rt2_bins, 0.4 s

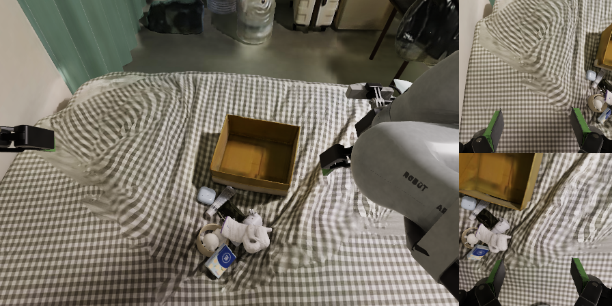R 368 -246 287, 22 12 -97, 6 -99 -11, 88. L 351 324 426, 50 0 -87, 1 -100 0, 88. Camera 53 3 834, 55 -2 -83, -4 -100 0

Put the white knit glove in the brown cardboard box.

0 127 177 69 133 164 87 0 128 128 128 128 128 128 0
